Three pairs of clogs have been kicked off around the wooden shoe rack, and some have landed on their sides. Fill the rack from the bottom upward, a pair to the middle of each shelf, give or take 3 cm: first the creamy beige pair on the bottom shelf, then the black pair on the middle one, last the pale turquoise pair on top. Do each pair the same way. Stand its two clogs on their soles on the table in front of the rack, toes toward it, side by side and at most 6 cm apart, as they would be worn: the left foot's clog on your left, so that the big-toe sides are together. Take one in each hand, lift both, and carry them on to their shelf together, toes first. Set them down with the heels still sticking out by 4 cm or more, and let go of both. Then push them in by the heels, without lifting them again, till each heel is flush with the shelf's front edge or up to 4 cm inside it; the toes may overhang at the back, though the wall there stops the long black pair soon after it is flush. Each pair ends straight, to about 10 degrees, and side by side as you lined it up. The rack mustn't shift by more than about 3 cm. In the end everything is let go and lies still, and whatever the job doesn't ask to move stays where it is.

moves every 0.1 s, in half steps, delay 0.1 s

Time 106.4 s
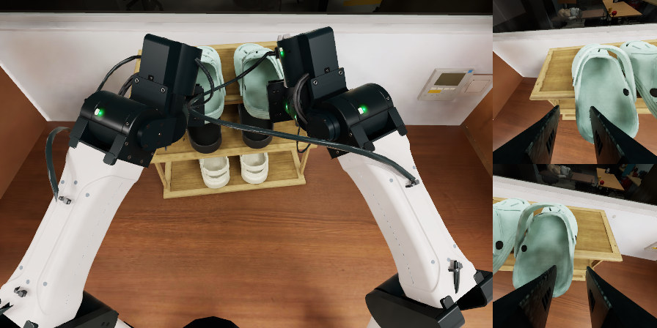C553 R517586359494553585599492512042 L465588356489552585599507508042

R463546422493486510500 L548540417495514489500
R459556453496486511500 L544558443495512489500
R466540478501490513500 L536546477501508488500
R474520490504492514500 L527530492506506489500
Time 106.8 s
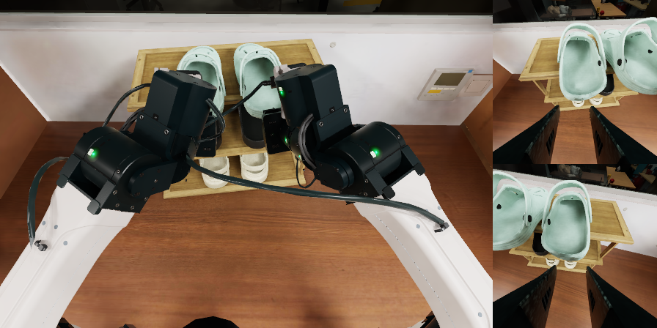C553 R512592348486553583598496519042 L472592344499553585600502500042

R483500492505496511500 L515512493506504493500
R490496487501496508500 L509506485
R493494485501498506500 L506502484
R493494485 L507502486
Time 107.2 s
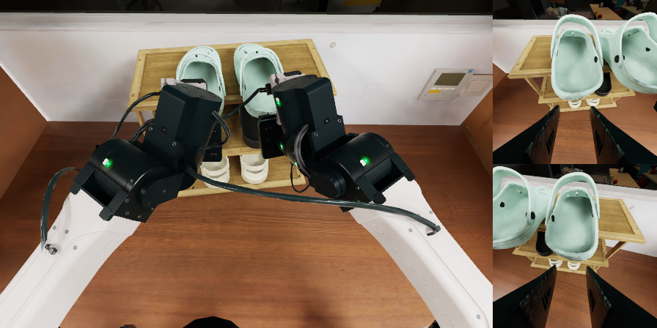C553 R510594349483552584598498521042 L474595345501551586600499499042

R494494487 L505502487
R494494487 L505504487
R495494489 L504500489
R497496493 L504500494
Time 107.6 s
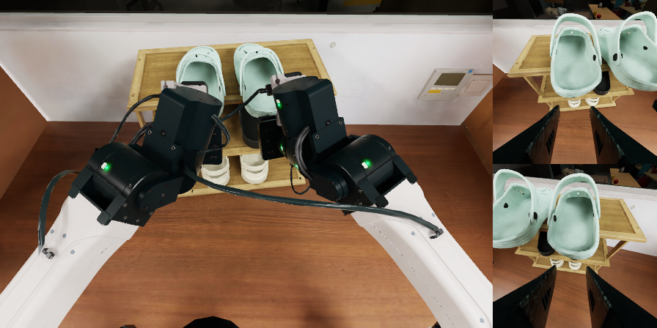C553 R510593348482551584598500522042 L475595344502551586600499499042

hold
hold
hold
hold
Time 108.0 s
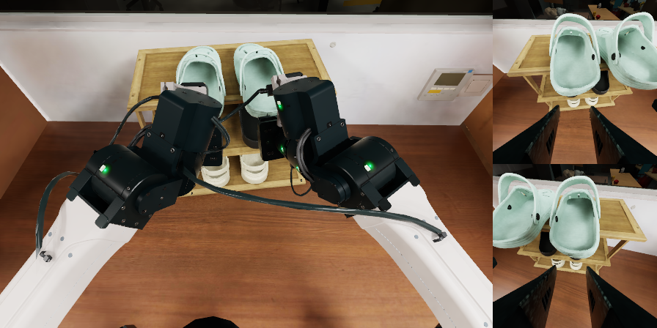C553 R510593347481551584598501522042 L475595343503551586600498498042

hold
R501500502500498500464 L501500502499500498464
R501500502499498498464 L501500502499500498464
R488504532501500497486 L509506529498500501485
R477506561 L515510557
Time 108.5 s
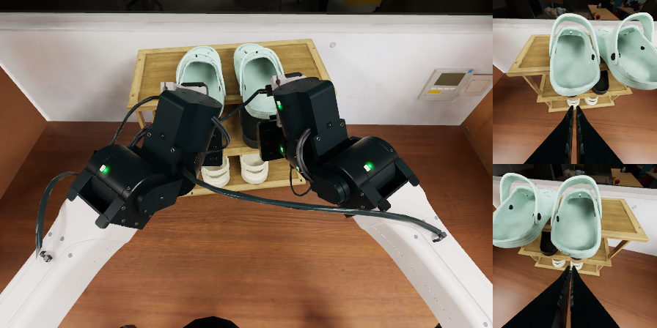C553 R509593347480551584597501522002 L475595343503550586600498498003

R474504584 L512510580
R479502590501498497500 L501508590
R491490592505500498500 L494496588
R493484591506500499500 L491492587501500502500
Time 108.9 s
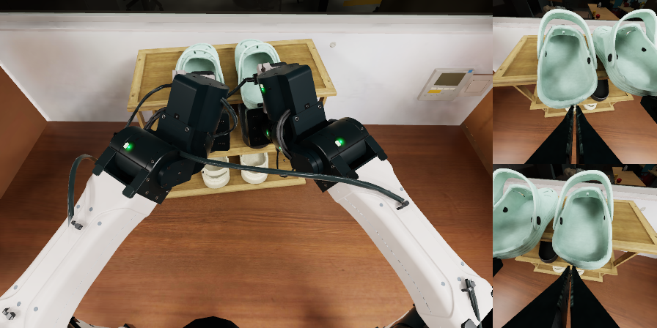C553 R505595358480551583597501522002 L477597354503551586600497498002

R495486586505498498500 L490492586
R497488580 L487492583
R506498561 L483494569
R511504548499500494500 L480498557
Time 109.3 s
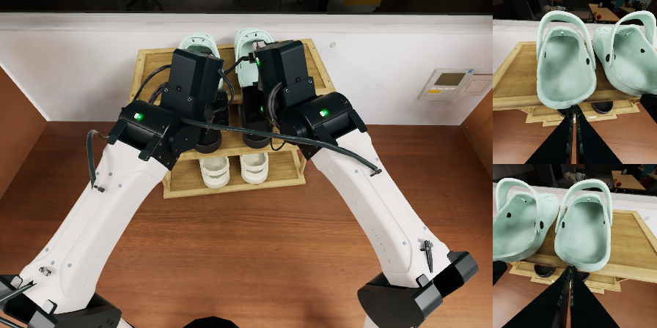C553 R503593369479550584597502523002 L477596365503551586600496499002

R511504530 L486496537
R511500524 L487494525
R510500517 L491494519
R509500516 L490494518
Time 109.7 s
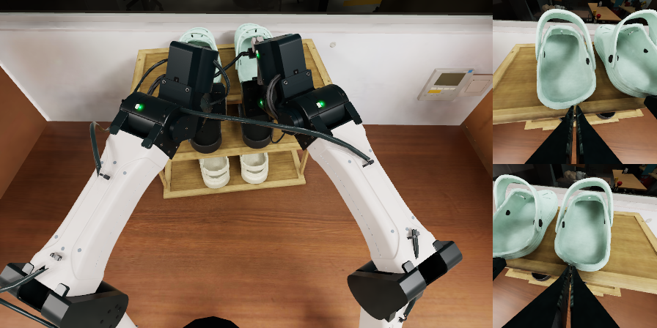C553 R503594373479551584597501523002 L475597370504552585600496498002

R513504509 L488494512
R517508503498500496500 L486496508
R514506496 L491498500
R508502490499500498500 L496498491
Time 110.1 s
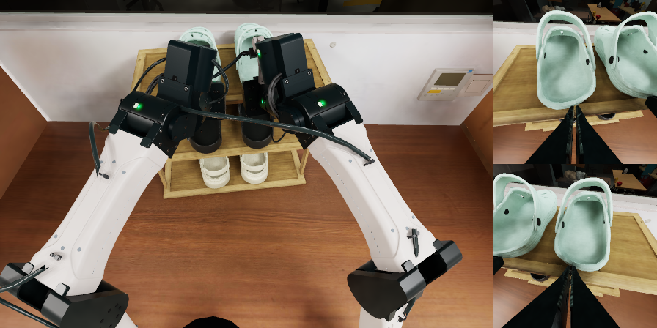C553 R503594374480551584597501523002 L475596370504551586600496498002

R508496488 L496500491
R508492490 L494500492
R507486490 L490498493
R507486490 L490496493
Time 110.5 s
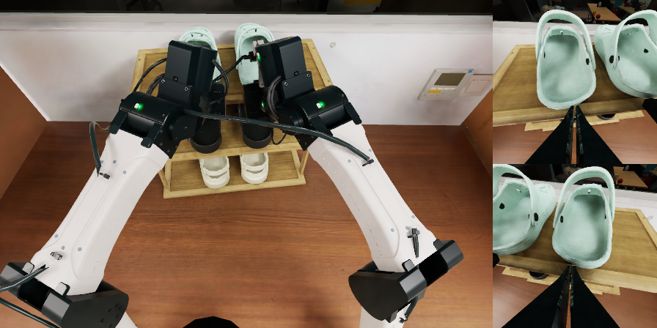C553 R503596373480552583597500523002 L475597370504552586600497498002

R505486491 L490496493
R507486490 L490494493
R506488493 L493494494
R505492496 L497496497
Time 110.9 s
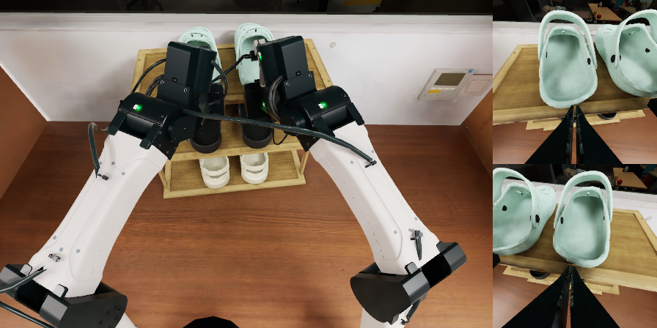C553 R504594373480552583597500523002 L474596370503551586600497498002

hold
R501504502
R501504502
R501504502
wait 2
